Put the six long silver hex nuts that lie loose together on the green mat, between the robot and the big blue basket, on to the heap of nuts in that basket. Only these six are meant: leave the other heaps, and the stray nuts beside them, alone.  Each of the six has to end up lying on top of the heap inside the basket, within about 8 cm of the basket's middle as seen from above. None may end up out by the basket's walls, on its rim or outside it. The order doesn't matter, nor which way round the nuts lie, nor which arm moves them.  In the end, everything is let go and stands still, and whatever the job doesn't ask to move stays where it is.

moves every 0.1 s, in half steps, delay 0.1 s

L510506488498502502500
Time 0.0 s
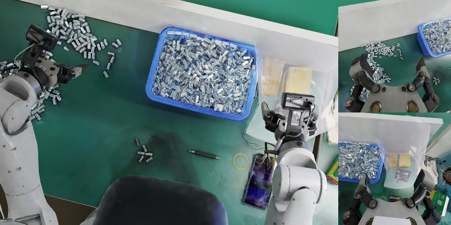C579 R576764306509555583599500489121e556764184 L434763339541556572587497452121e419760223

L518510476495506507500
L532520459492510510488
L541524449490512512488
L544526444488512513492e471494467
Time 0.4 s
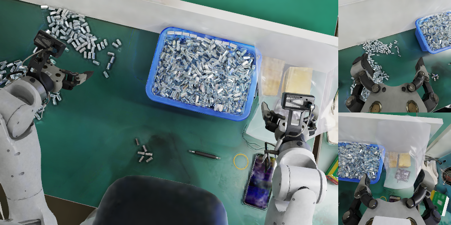C579 R576764306509555583599500489121e556764184 L439766333542561568585500448114e419759220

L544524446491512514477e461492469
L541528443489516517478
L543530440489516515486
L527518464494508509500
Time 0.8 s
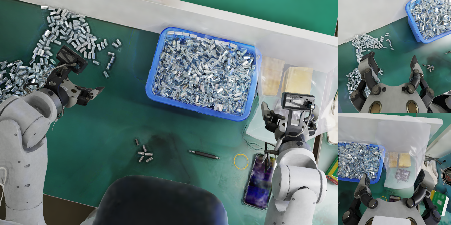C579 R576764306509555583599500489121e556764184 L447771322541570559580504440089e414758215

L529520463492508510478e467490486
L537526452490512512478e457488488
L543534442489516515485
L529522461492510510500
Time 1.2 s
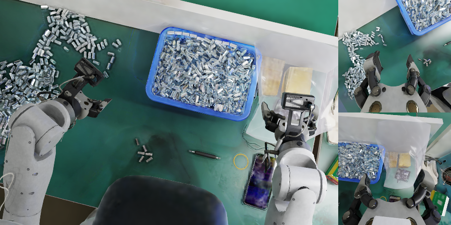C579 R576764306509555583599500489121e556764184 L454775314539576552575506434068e409757212

L527522464494508509477e473492497
L532530455492510512478e465488501
L541538443489516515486
L527524462492510510500
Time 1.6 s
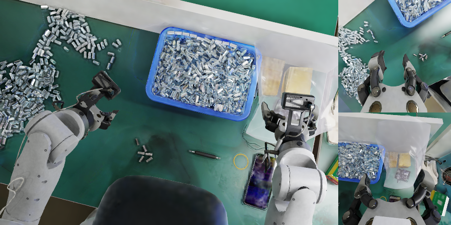C579 R576764306509555583599500489121e556764184 L460781305536582545570508429046e405756211

L528526466492510510483
L532536459490512512483e476494521
L537540454488514513489e471492528
L532544457488518519500
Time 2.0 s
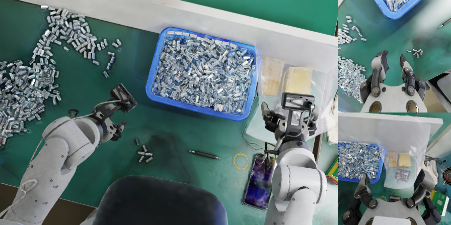C579 R576764306509555583599500489121e556764184 L466787297532587536564508423030e404755213

L532548457486520521500
L523532473490514512500
L518532480490514512500e463484571
L516538478487516517500e440464614
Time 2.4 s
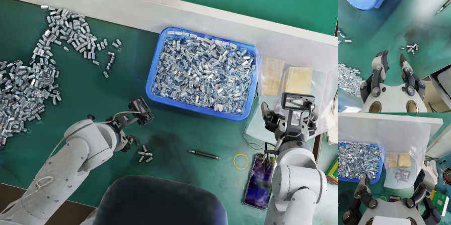C579 R576764306509555583599500489121e556764184 L472795289526593525554507416029e403755220

L504530489493514516500
L503526495493514516500
L506528491489514517500e485464595
L502524498491514516500e489464588
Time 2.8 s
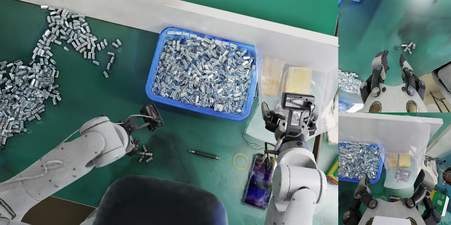C579 R576764306509555583599500489121e556764184 L474802286518597515545505411029e396750237

L498520502493514514500
L498518502493512514500
L498516500493510514500e506470560
L498514502494510511500
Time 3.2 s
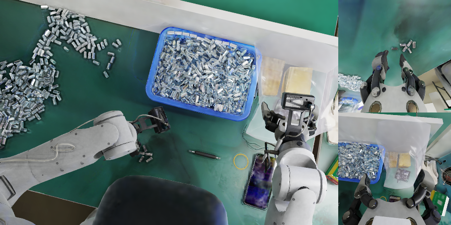C579 R576764306509555583599500489121e556764184 L474806285510599507537503407029e396744251

L497508505497506507500
L498508502495506507500
L500512500492508510500e514474546
L498512502494510511500
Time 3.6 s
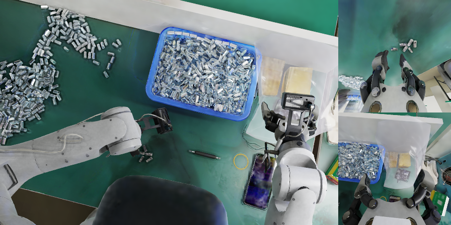C579 R576764306509555583599500489121e556764184 L474808285505600503533501405029e397741257

L499506506499506506500
hold
Le500494508
Le500494508
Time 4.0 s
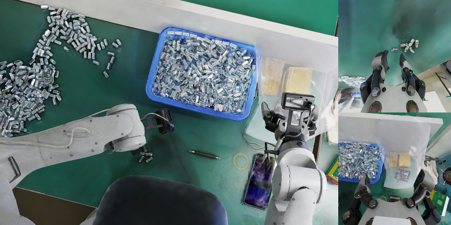C579 R576764306509555583599500489121e556764184 L474809285500600501529500404029e400738262

hold
hold
hold
L498506500
L498512498500498500500
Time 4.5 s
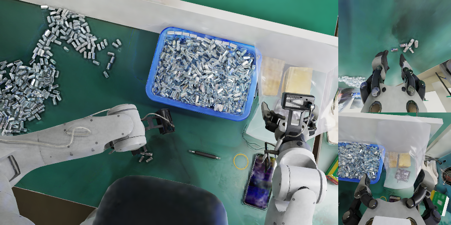C579 R576764306509555583599500489121e556764184 L474809285501600501529500404029e400738263

L498512498
L497514496498496500500e497476523
L498514498e498472529
L493510506503498504500
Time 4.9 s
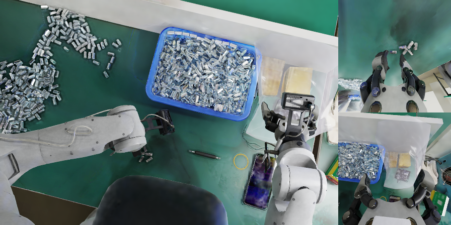C579 R576764306509555583599500489121e556764184 L474812284501600500531499405029e399736264

L496512501
L500514498e501486514
L502514498e502482518
L496510503
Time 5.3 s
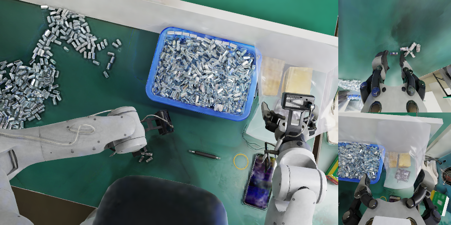C579 R576764306509555583599500489121e556764184 L474814284500600500532500405029e399734267

L498508502
L498508500
L498510498e501484514
L500500500
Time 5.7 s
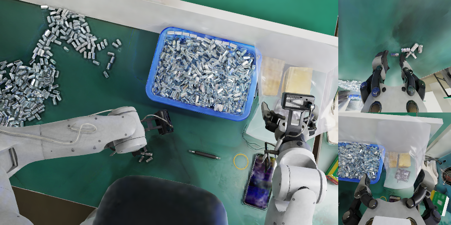C579 R576764306509555583599500489121e556764184 L474815285500600501532501405028e400733268

L500500500
hold
L504498499
hold
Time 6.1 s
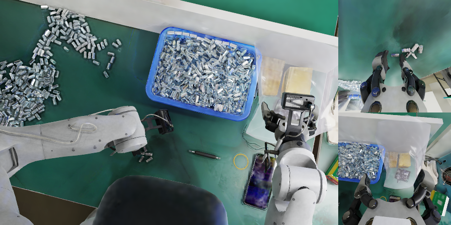C579 R576764306509555583599500489121e556764184 L474815285500600501532501405028e400733268

hold
L502502500
hold
L500502500500500498472
L500502500502500498472e497490507
L498502500500498500484e500490508
L498500500500500502484
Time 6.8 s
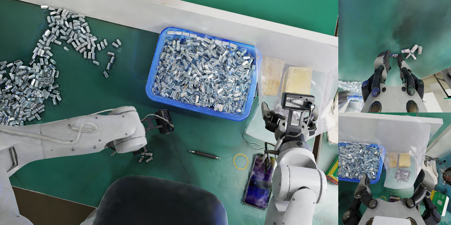C579 R576764306509555583599500489121e556764184 L474815285501600501532500405018e400732269

L498500500500500500484
hold
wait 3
L500486500
L502470502
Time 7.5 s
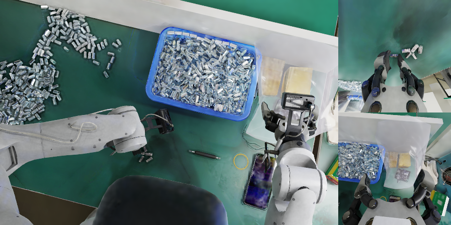C579 R576764306509555583599500489121e556764184 L474815285501600501532500405018e400731270

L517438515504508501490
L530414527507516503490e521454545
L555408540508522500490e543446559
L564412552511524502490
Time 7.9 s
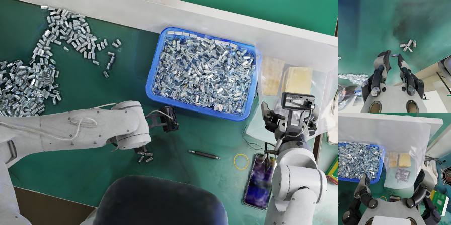C579 R576764306509555583599500489121e556764184 L478803288500600502525502403013e403726275

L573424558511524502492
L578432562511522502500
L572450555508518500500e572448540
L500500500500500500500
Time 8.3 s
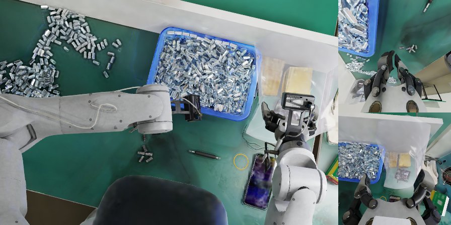C579 R576764306509555583599500489121e556764184 L492788298499600508509508401000e414719283

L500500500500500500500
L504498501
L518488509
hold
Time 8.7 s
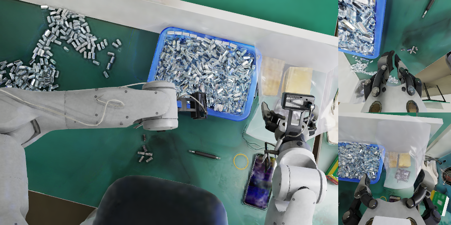C579 R576764306509555583599500489121e556764184 L494787299500600508507508401000e417715285

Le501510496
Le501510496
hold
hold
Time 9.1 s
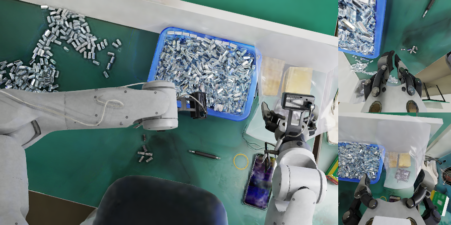C579 R576764306509555583599500489121e556764184 L494787299500600508507508401000e417716285

hold
L513504493
L523510483500504500500
L540518467498508500514
L549524459496508501508e551484512
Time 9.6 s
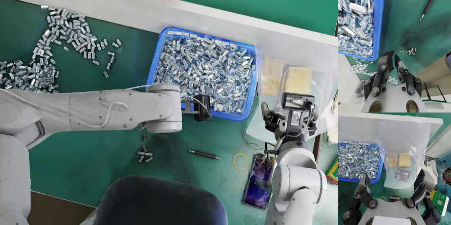C579 R576764306509555583599500489121e556764184 L497788297500600508505508400001e420717285

L549522461498508500505e552476514
L545522470500510502500
L550528463498510500500
L542524465498508500505
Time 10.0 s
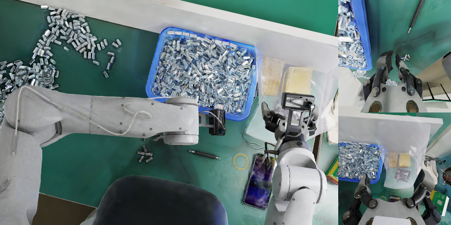C579 R576764306509555583599500489121e556764184 L507793289500600507499507400006e430715286

L538526466498508500509e549484502
L542532467498510500508e555480501
L538534474498514502505
L532532477498512500500
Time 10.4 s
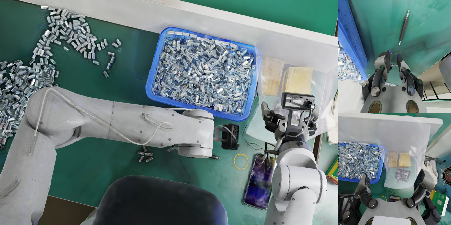C579 R576764306509555583599500489121e556764184 L516799282501600505492505400014e440715286

L519522484498506500500
L514522487498508500500e526486499
L512524489498508500500e527484501
L507518496500508502500
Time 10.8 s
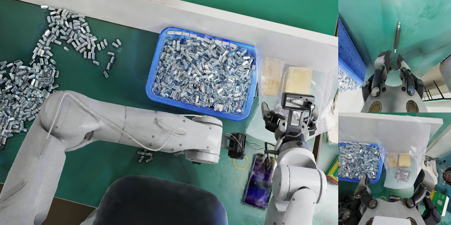C579 R576764306509555583599500489121e556764184 L520804279501600502486502401015e446715284

L505516497498508500500
L505516497498506500500
L504518497500506500500
L505514497e514492499
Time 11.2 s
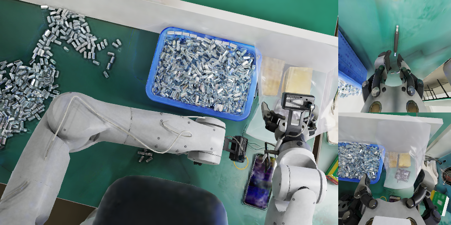C579 R576764306509555583599500489121e556764184 L521807278500600502481502402015e449715284

L502514498498506500500e512490500
L500512502498508502500
L500512502
L502506500
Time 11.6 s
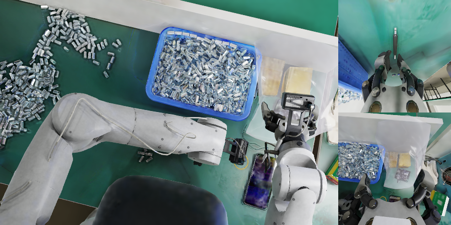C579 R576764306509555583599500489121e556764184 L522810278500600501476501403015e451714283

hold
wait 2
L498506498500504498500
L495512497
L491512498
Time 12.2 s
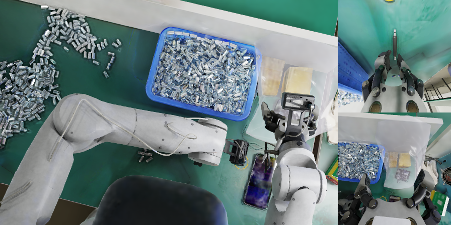C579 R576764306509555583599500489121e556764184 L522811277501600500475501403015e451715283

L494512499500502500500
L496514499
L496512501
L496510501
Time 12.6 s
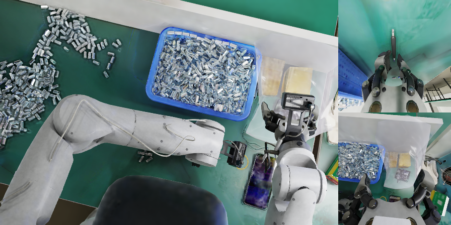C579 R576764306509555583599500489121e556764184 L521813277501600500474501404015e451716283

L500510500
L500510500
L498510500
L496510501
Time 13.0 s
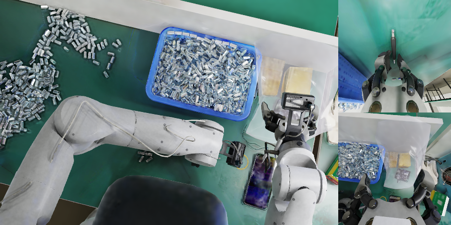C579 R576764306509555583599500489121e556764184 L521815277501600500474501404015e451716282

L494510501
L500500500
hold
L498500500
L498498500
L498496500
L498496500
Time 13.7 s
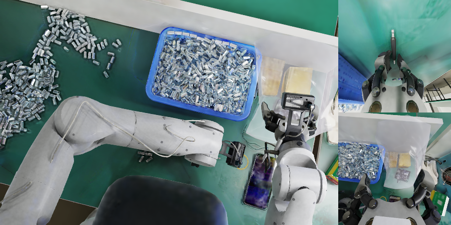C579 R576764306509555583599500489121e556764184 L521815277501600500473500404015e451717282

L498498502
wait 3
L498502502
L498502502500500500485
L498500502500500500485
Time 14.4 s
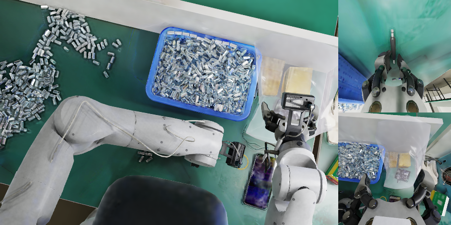C579 R576764306509555583599500489121e556764184 L521815277501600500473500404015e451717282

L500500500500500500492
L500500500500500500492
L500500500500500500492
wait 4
L500498500500500500514
L500496500
L500496500500500500506
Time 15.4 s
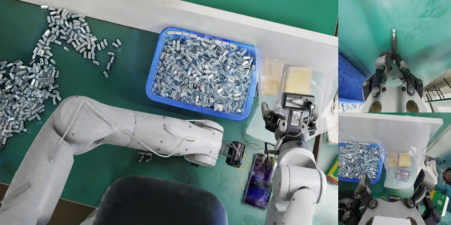C579 R576764306509555583599500489121e556764184 L521815277501600500473501404015e451716282

hold
hold
hold
hold
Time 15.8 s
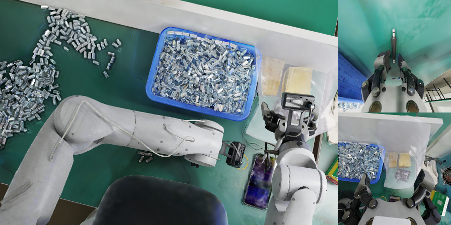C579 R576764306509555583599500489121e556764184 L521815277501600500473500404018e451716282

hold
L498484500
L496468501
L473452510500514500500
L448442517500528500500
L432458526502530500500
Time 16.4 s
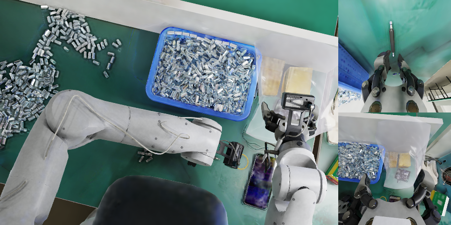C579 R576764306509555583599500489121e556764184 L519809277501600500470500405018e448713285

L430480527502530500500
L435494520500524500500
L437496519500526500500
L433500520500532500500
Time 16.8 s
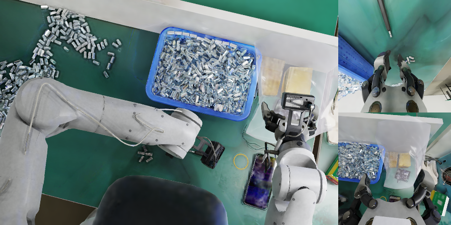C579 R576764306509555583599500489121e556764184 L504803282501600500448501414018e434705289

L452502514500522502500e455498501
L456504513500524502500e459504498
L451506510500534498500
L444512516500536500500
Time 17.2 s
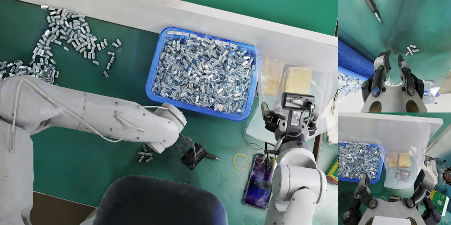C579 R576764306509555583599500489121e556764184 L494804286501600500431501427018e425704290

L451512512500534502500
L473506506500520502500
L476508505498520500500
L476510505498528500500
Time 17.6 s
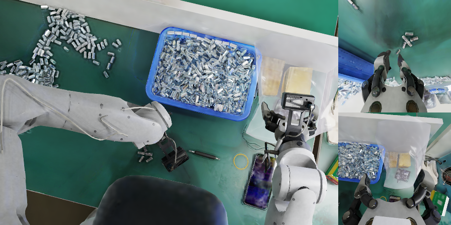C579 R576764306509555583599500489121e556764184 L486805288501600500418501443018e419702290

L475510505500522502500e501476504
L482510502500520500500e511470506
L485510507502522502500
L486512503500522502500
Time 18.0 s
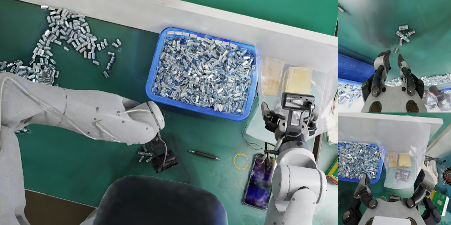C579 R576764306509555583599500489121e556764184 L482807289501600500410501457018e418698290

L490510500498518500500
L492510502500518502500e526470507
L493514504500522502500e537464509
L493510506502520502500
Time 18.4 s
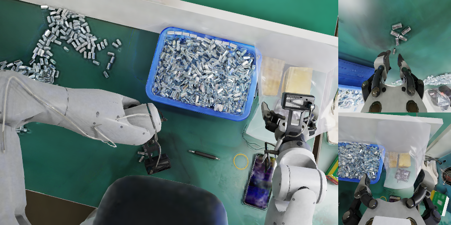C579 R576764306509555583599500489121e556764184 L481809289501600500404501471018e420696291

L493506504500508502500
Le511492502
Le511492502
hold
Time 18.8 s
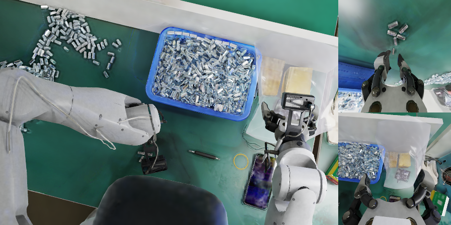C579 R576764306509555583599500489121e556764184 L480810289501600500403501476018e423693291

hold
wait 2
L502510500500498500500
L504516499
L504518497500498500500
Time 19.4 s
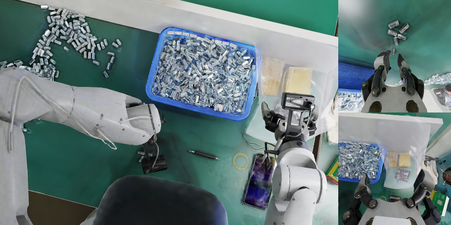C579 R576764306509555583599500489121e556764184 L481811290501600500403501476018e424693291

L502516498e527492503
L498516500e529488502
L495512503
L496510503
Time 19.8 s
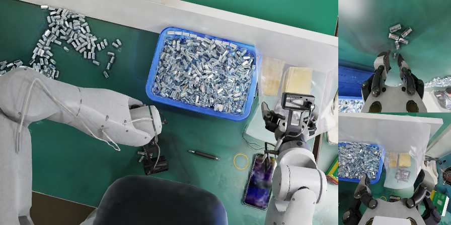C579 R576764306509555583599500489121e556764184 L481814289501600500403501475018e428693291

L500510500
L500508498500500500483
L500504498500500500483e512496500
L500502498500500502493e512494500
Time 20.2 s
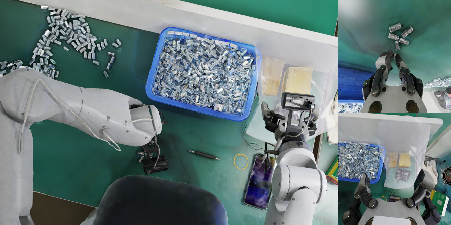C579 R576764306509555583599500489121e556764184 L481815290501600500403501475007e428693291

hold
hold
hold
hold
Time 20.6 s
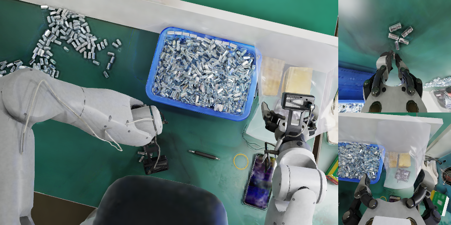C579 R576764306509555583599500489121e556764184 L481815290500600500403500475006e430692291

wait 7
L500488498
L500472500
L510436508502490498496
L518410517505480497496
L536400527509478496496
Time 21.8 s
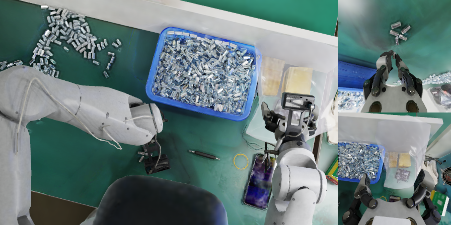C579 R576764306509555583599500489121e556764184 L482807290500600501405500470006e428687291

L546402534509478496496
L562412544509478494496
L572424553509478494496e541452492
L568446551507480496496e552466493
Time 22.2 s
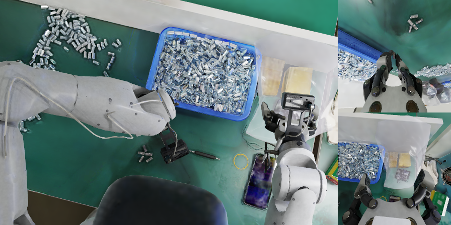C579 R576764306509555583599500489121e556764184 L489791296502600505411504456006e428678291

L561460551508484498496
L556470544506484499496
L536482527504492497496
L536488527504490497496
